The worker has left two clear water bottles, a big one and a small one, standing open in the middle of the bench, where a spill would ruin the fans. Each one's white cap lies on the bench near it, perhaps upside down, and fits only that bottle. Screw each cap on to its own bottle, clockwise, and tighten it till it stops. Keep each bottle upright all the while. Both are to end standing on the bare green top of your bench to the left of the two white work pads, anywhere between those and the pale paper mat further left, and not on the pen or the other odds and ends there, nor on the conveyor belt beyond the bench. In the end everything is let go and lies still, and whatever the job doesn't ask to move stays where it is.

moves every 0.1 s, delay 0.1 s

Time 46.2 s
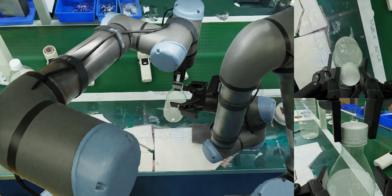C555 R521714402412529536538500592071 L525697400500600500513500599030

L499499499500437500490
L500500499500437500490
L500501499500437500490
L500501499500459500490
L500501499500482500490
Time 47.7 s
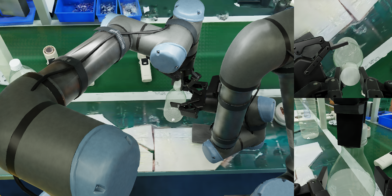C555 R521714402412529536538500593071 L525698400500600500422500562030

L500503500500505500490
L500503500500503500490
L499502500500516500490
L499501500500530500490
L499501500500542501490
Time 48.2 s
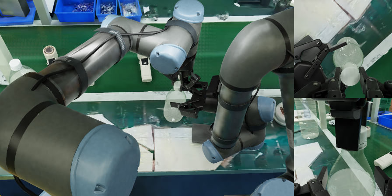C555 R521714402412529536538500593071 L525699400500600501432500573030

L499500500500541501490
L499500501500541501490
L500500500500500500490
L500500500500500500490
L500499500500494500490
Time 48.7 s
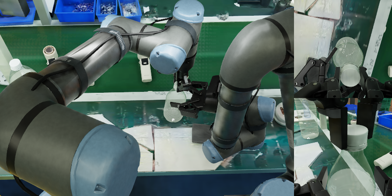C555 R521714402412529536538500593071 L525699400500600501469499595031

L500499500500511500490
hold
hold
hold
L500500500500497500490
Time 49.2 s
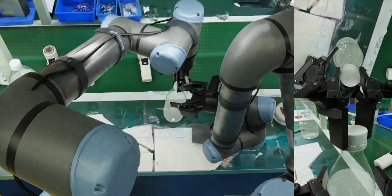C555 R521714402412529536538500593071 L525699399500600501471499596031

L499501500499493500490
L499502500499494500490
L499502500
L499502500500504500490
L499502500500507500490
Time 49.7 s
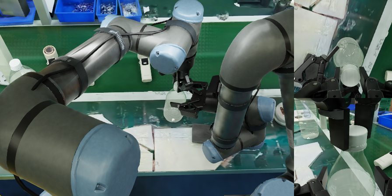C555 R521714402412529536538500593071 L525699399500600500466500594031

L499502501500521500490
L499501501500532500490
L500500500500500500490
L500500500500500500490
L500500500500494500490
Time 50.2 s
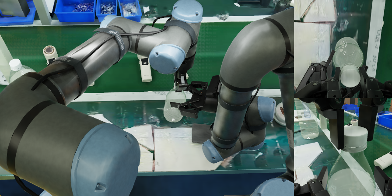C555 R521714402412529536538500593071 L525699400500600500484500599031

L500500500500512500490
hold
hold
L500501500500495500490
L501501500500490500490
L501502500500491500490
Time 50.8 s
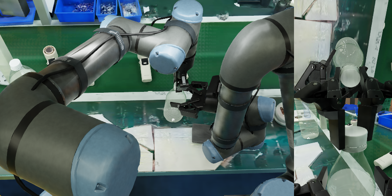C555 R521714402412529536538500593071 L525699400500600500484500599031

L501502500500496500490
L500502500499505500490
L500501500499510500490
L500501501500524500490
L501501501500534500490
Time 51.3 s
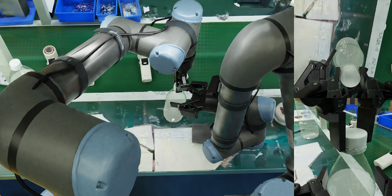C555 R521714402412529536538500593071 L525699400500600500486500599031

L501501501500541500490
L500500500500500500490
L500500500500500500490
L500500500500495500490
L500500500500512500490
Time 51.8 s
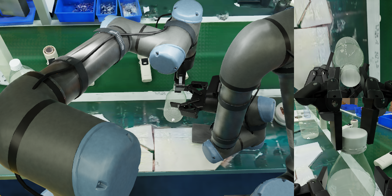C555 R521714402412529536538500593071 L525700400500600500510500599031

hold
hold
L500501500500495500490
L500502500500489501490
L500502500500491501490
L500502500500496500490
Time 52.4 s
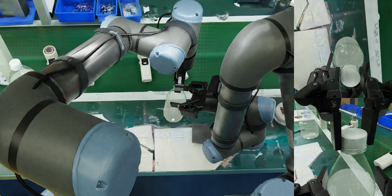C555 R521714402412529536538500593071 L525700400500600500508500600031

L500502500500505500490
L500502500500510500490
L500501501500524500490
L500501501500534500490
L500501501500541500490
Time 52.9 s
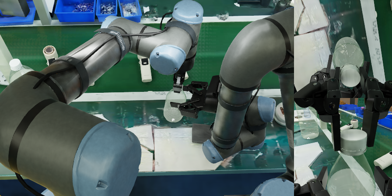C555 R521714402412529536538500593071 L525700400500600500525500597031

L500501501500541500490
L500500501500542500490
L500500501500542500490
L500500501500541500490
L500500501500541500490
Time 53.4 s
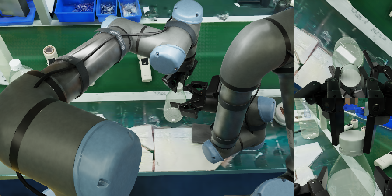C555 R521714402412529536538500593071 L525700400500600500579500562031

R500502500 L501500501500541500490
R500502500 L501500501500541500490
R500502500 L501500501500526500490
R500502500 L500500500500512500490
R500502500
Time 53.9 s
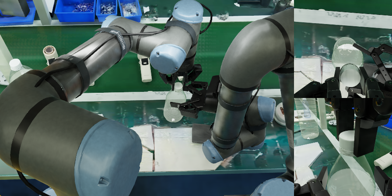C555 R521714402412529536538500593071 L525700400500600500599500512031

R500502500
R500502500
R500502500
R500502500 L500500500500509500490
R500502500 L501500501500518500490
R500502500 L501500501500526500490
R500502500 L501500500500526500490
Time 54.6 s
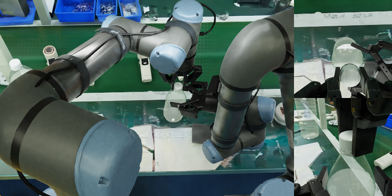C555 R521714402412529536538500593071 L525700400500600500600500498031

L501500500500517500490
L501500500500507500490
R500502500499500500517
R500502500499500500517
R501502499499500500517
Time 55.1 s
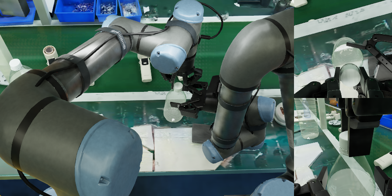C555 R521714402412529536538500593074 L525700400500600500598500479031

R501500499500500500511
R507498496 L500496501
R513496494 L500492501
R523492490 L500487501
R528489488 L500485501
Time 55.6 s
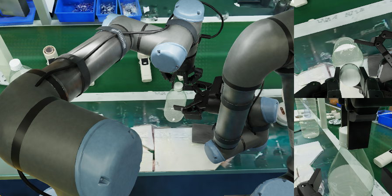C555 R524714400412530536538500593088 L526699400500600499598500479031

R531488486 L500487501
R530489486 L500491501
R523492489 L500495501
R516494492 L500496501
R507497497 L500498501
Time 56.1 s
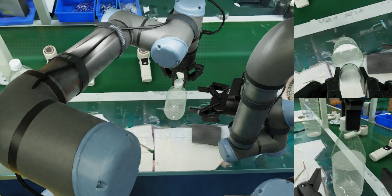C555 R537710395412530536538500593088 L526695400500600499598500479031

R503498499 L500498501
hold
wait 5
L495499499500498500490
L490499497500496500490
L479500493500492500490
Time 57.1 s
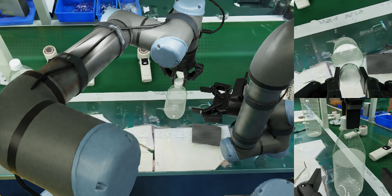C555 R538709395412530536538500593088 L525695400500600500598500480031

L473501490500490501490
L459501487500484500490
L450501484500481500490
L440501481500477500490
L438500480500476500490
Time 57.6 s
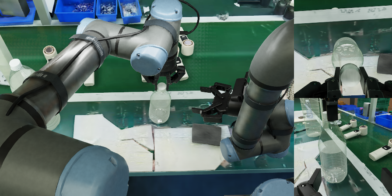C555 R538709395412530536538500593088 L509694394500600500600500502031

L438500480499476500490
L440500480499477500490
L441501480500477500490
L438501480500476500490
L436501480500475500490
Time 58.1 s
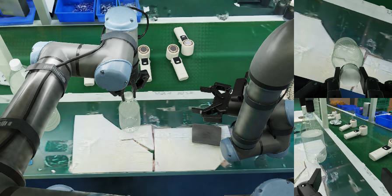C555 R538709395412530536538500593088 L482694385500600500592500538031

L437500480499475500490
L440501480500476500490
L441501480499477500490
L440501480500477500490
L438501480499476500490
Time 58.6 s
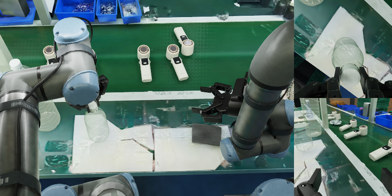C555 R538709395412530536538500593088 L454694375500600500572500570031

L437501479500475500490
L437501479499475500490
L444502481500478500490
L451503484500481500490
L463506487500486499490
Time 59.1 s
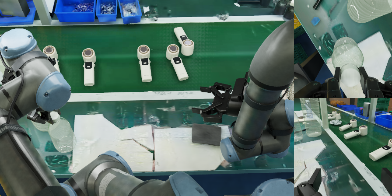C555 R538709395412530536538500593088 L427694366499600500542500591031

L469508489499488499490
L482511494499493499490
L490513496500495500490
L498512499
L499511499
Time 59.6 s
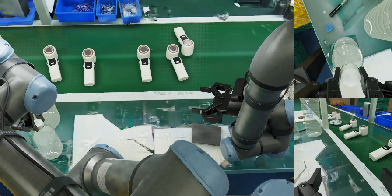C555 R538709395412530536538500593088 L417698362500600500528500596031

L500507500
L501506500
L501503500
L501503500
L501502499
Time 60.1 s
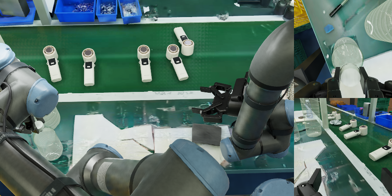C555 R538709395412530536538500593088 L417700362500600500528500596031

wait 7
L500501500
L500502500
L500501500500500500528
L500501500499500500528
L500500500499500500528
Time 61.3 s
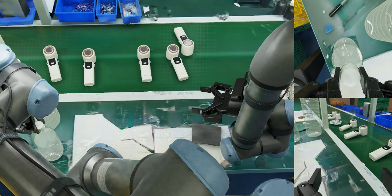C555 R538709395412530536538500593088 L417700362500600500528500596035

L500500500500500500520
L499492500501500500507
L500487500
L500475499
L500467498
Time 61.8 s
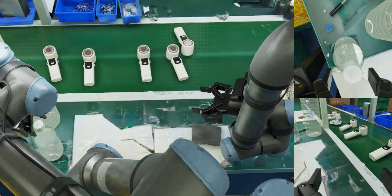C555 R538709395412530536538500593088 L417698361500600500528500596058

L499462496
L499464495
L499474495
L500482496
L500492498
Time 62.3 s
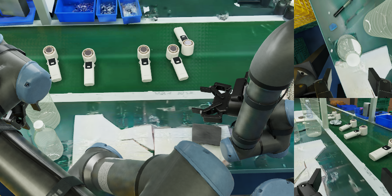C555 R538709395412530536538500593088 L417684359500600500528500596058

L500495500
L499498500
hold
hold
hold
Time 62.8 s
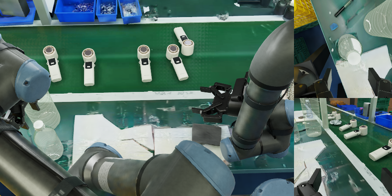C555 R538709395412530536538500593088 L417683359500600500528500596058

hold
hold
hold
hold
hold
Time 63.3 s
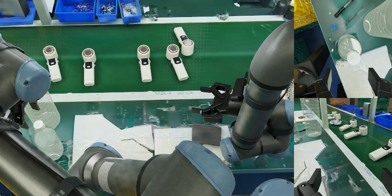C555 R538709395412530536538500593088 L417683359500600500528500596058

hold
hold
hold
hold
hold
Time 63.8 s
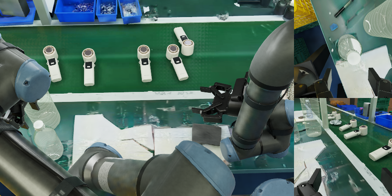C555 R538709395412530536538500593088 L417683359500600500528500596058

hold
hold
hold
hold
hold
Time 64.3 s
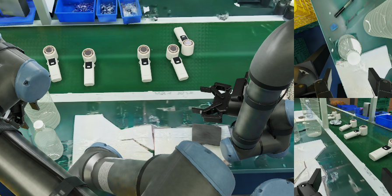C555 R538709395412530536538500593088 L417683359500600500528500596058

done
